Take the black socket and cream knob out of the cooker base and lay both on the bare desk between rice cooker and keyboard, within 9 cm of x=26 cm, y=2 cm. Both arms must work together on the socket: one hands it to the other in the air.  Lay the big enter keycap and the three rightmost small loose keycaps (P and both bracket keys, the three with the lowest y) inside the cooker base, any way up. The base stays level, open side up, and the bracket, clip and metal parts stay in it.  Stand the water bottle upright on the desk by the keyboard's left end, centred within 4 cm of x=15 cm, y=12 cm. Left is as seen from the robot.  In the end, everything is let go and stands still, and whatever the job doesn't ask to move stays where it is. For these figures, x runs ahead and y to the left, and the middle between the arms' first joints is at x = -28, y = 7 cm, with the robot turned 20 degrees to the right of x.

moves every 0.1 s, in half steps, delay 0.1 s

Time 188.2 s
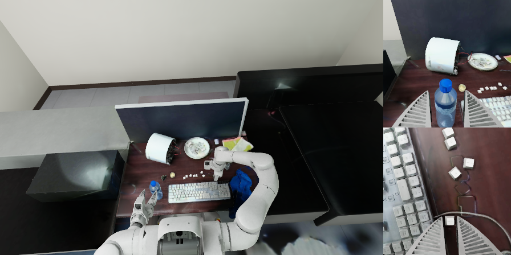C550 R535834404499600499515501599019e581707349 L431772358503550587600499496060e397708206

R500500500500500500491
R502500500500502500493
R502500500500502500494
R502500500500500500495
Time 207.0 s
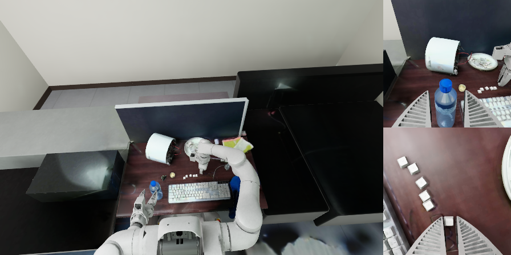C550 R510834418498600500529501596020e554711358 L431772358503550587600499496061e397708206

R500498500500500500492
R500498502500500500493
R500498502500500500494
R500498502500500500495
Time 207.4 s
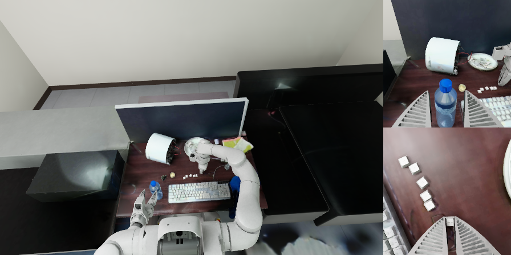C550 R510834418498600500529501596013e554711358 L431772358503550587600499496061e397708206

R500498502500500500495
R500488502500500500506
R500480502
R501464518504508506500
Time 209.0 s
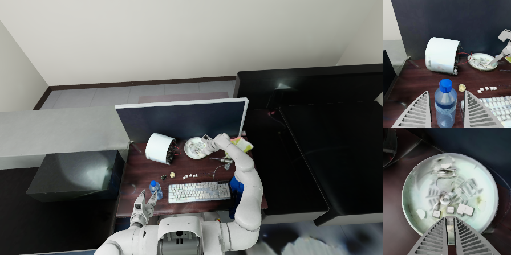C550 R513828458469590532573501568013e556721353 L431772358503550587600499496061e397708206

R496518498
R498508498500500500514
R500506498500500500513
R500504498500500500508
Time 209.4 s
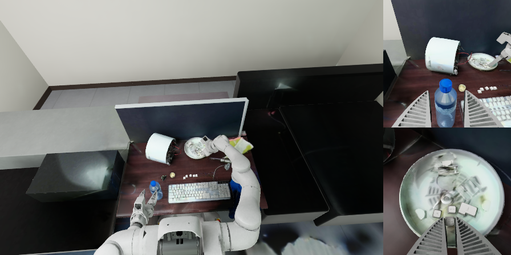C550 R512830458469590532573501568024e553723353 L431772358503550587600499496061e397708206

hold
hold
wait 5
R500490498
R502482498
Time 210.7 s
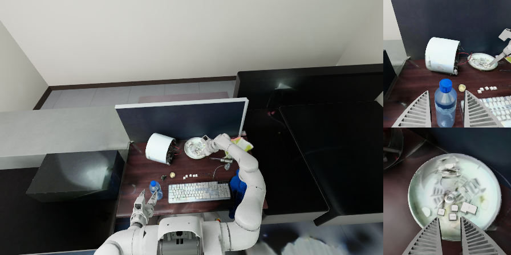C550 R512821453469589532573501568048e566718351 L431772358503550587600499496061e397708206

R535430446500500500512
R535440444
R528458457
R519470473e531500480
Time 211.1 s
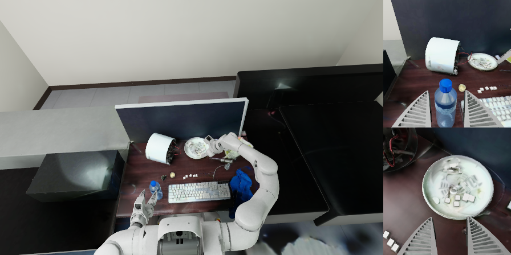C550 R518810443469589532573501568059e580714347 L431772358503550587600499496061e397708206

R509484488e511506491
R509504488
R506506494
R504502498
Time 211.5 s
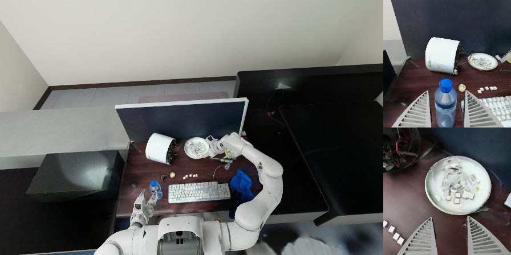C550 R518807441468589532573501568059e583713345 L431772358503550587600499496061e397708206

R504502498
R504502498
R504502498
hold
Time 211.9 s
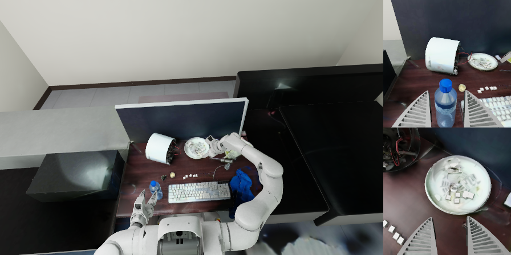C550 R518807441468589532573501568059e583713345 L431772358503550587600499496061e397708206

hold
hold
hold
hold
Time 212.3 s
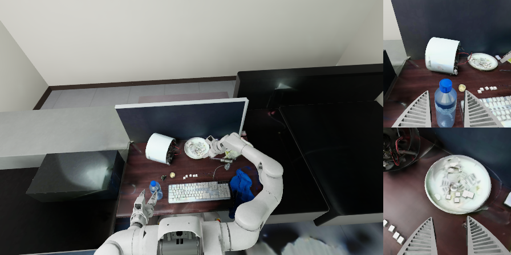C550 R519808441469589532573501568059e583713345 L431772358503550587600499496061e397708206

hold
hold
hold
hold
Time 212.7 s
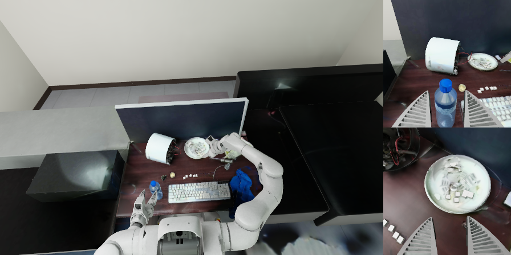C550 R519808441469589532573501568059e583713345 L431772358503550587600499496061e397708206

done
